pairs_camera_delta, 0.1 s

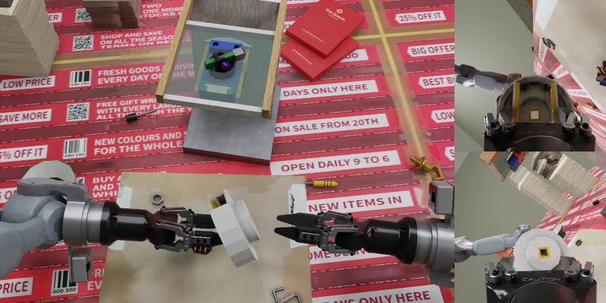R 80 109 746, -98 -11 14, 15 -10 98, 77. L 1 123 768, 100 8 5, -4 -17 98, 72. Camera 840, 0 -51 -86

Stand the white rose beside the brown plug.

R: position x=+12 y=-1 z=+2 rotation rx=+0.0 ry=+0.3 rz=+0.0 grip=-1 | L: position x=+2 y=+6 z=+0 rotation rx=-17.4 ry=-8.2 rz=-1.5 grip=-15
